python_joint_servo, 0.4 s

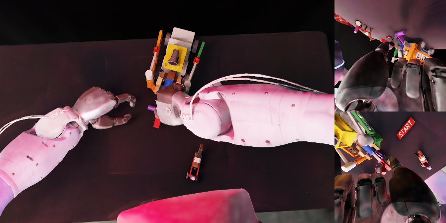R joints 126 -20 -51 107 -114 1 -5, 419 -20 153, 41 -16 -90, -37 -93 -1, 27, tips -52 -70 199, -47 -105 199, -28 -75 101, -8 -76 93, 11 -84 84. L joints 73 -50 -16 78 -84 -28 31, 436 112 87, -4 -67 -74, 89 -36 28, 23, tips -47 79 194, -45 110 193, -28 79 97, -7 80 91, 12 87 82. Camera 240 24 946, 20 -2 -98, -11 -99 0
right.servo_j([2.193, -0.344, -0.884, 1.864, -1.986, 0.011, -0.086])
right.gripper.move(0.027)
right.move_thumb(-0.052, -0.070, 0.199)
right.move_index(-0.047, -0.105, 0.199)
right.move_middle(-0.028, -0.075, 0.101)
right.move_ring(-0.008, -0.076, 0.093)
right.move_little(0.011, -0.084, 0.084)
left.servo_j([1.272, -0.875, -0.274, 1.361, -1.466, -0.482, 0.544])
left.gripper.move(0.023)
left.move_thumb(-0.047, 0.079, 0.194)
left.move_index(-0.045, 0.110, 0.193)
left.move_middle(-0.028, 0.079, 0.097)
left.move_ring(-0.007, 0.080, 0.091)
left.move_little(0.012, 0.087, 0.082)

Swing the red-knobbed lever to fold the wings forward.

right.servo_j([2.252, -0.405, -0.907, 1.933, -2.000, 0.008, -0.073])
right.gripper.move(0.030)
right.move_thumb(-0.051, -0.070, 0.199)
left.gripper.move(0.026)
left.move_thumb(-0.047, 0.080, 0.194)
left.move_index(-0.045, 0.109, 0.193)
left.move_middle(-0.028, 0.079, 0.096)
